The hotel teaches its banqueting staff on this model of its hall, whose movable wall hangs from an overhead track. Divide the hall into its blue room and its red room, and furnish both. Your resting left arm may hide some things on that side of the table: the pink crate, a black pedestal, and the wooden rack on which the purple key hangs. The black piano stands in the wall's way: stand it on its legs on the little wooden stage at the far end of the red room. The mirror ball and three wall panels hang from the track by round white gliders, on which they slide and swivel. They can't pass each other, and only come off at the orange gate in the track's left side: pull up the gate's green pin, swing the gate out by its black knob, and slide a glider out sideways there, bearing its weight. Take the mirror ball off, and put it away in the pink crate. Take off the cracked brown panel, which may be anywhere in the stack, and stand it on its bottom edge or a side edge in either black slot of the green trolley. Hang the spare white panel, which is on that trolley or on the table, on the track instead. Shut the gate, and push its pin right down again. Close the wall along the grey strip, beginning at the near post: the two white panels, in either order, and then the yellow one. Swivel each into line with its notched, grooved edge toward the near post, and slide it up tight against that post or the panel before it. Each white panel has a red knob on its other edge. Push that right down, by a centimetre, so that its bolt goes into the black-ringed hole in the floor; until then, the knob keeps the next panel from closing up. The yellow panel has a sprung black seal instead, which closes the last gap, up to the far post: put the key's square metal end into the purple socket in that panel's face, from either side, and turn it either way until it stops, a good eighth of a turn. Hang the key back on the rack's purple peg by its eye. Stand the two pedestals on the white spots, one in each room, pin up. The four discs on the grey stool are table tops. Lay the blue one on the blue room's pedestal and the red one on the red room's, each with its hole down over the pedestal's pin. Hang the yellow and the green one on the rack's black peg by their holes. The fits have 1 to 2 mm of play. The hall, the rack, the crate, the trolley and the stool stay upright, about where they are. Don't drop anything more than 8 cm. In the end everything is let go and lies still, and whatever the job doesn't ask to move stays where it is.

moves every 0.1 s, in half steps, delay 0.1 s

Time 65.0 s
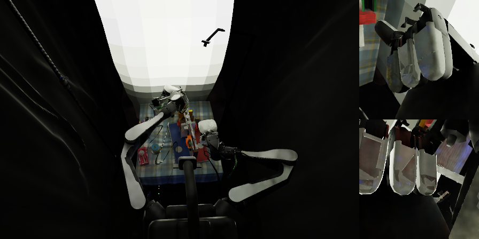C559 R531758381450586510494508401018 L483753431502600491483509598038

R501548502496500495490
R498548501497500497490
R501554497494500496490
R499544498495502498490
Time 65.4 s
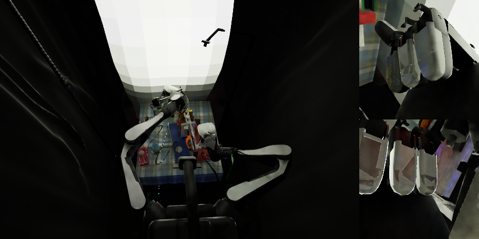C559 R531768381452587507494504400018 L483753431502600491483509598038

R500534500
R500522500
R500516500498500496490
R500514500
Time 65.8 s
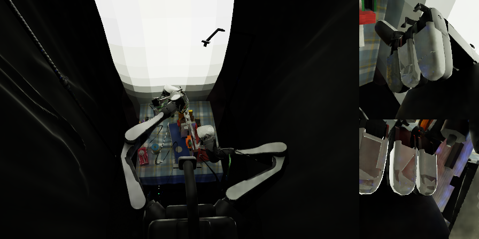C559 R531774380452588505493502400018 L483753431502600491483509598038

R499516498
R501518497
R502516499
R502516499
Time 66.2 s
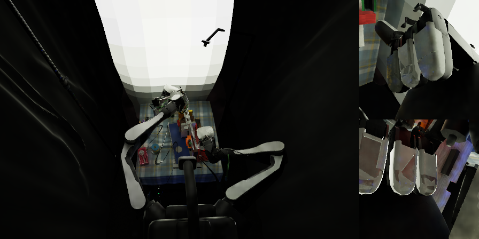C559 R531777380453588505493502400018 L483753431502600491483509598038

R500512500499500498490
R500506500
hold
hold
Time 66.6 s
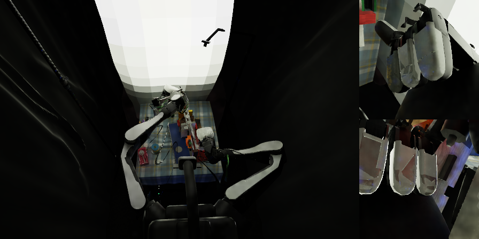C559 R531779380453588504493501400017 L483753431502600491483509598038

hold
R503506501
R504514500
R504512500499500498490
R502512499
R498514501
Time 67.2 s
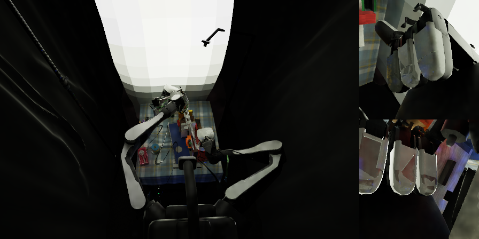C559 R532780380454589504493501400017 L483753431502600491483509598038

R500512500
R500512500
R500512500
R500510500
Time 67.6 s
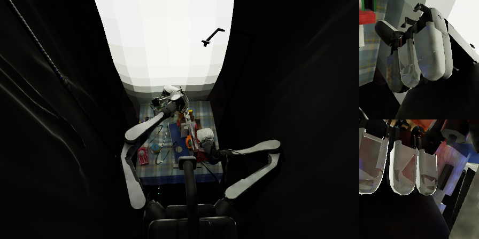C559 R532783380454589504493501400017 L483753431502600491483509598038

R500504500
hold
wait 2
R500500500500500500526 L512522514504500494494
R500500500500500500526 L524544531508498488494
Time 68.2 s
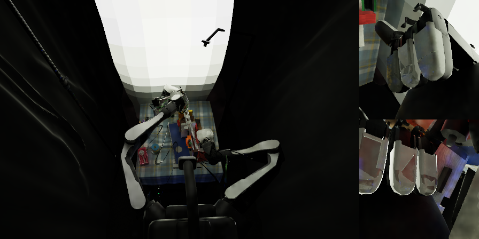C559 R532784380454589504493501400018 L483753432503600492483509598038

R500500500500500500519 L520540526505500491500
R500500500500500500513 L524548520503500492492
R500500500500500500509 L529550527508500488492
R500500500500500500507 L519548520506502493494
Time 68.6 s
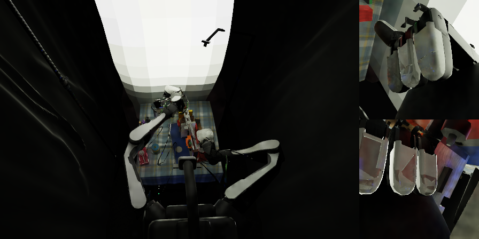C559 R532784380454589504493501400032 L487760438511599497482505598034

R500500500500500500506 L508548503
R506474498500500500505 L503542497
R511448495500500500505 L501540497
R529440501506494500510 L501524497498500501471
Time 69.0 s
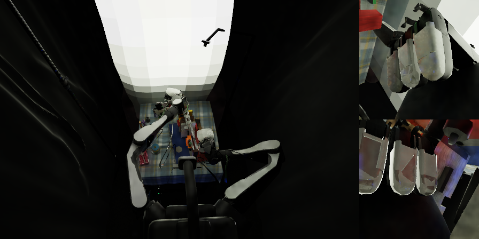C559 R533782380455589504493501400033 L488768439513599499482503598031

R538446503513488499510 L501512497498500501471
R558456504518480497521 L502504499500500500482
R570460506524474494519 L502502499501500502492
R581462507524472490526 L500500500501500502492
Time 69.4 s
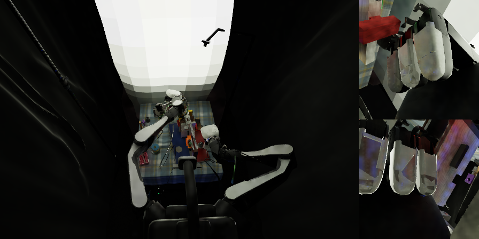C559 R538771381453588509504512401043 L488770439513599498482504598011

R584462510523474488521 L503500501500502500492
R564472508515484489516
R558476508512488488522
R544474507512486493520
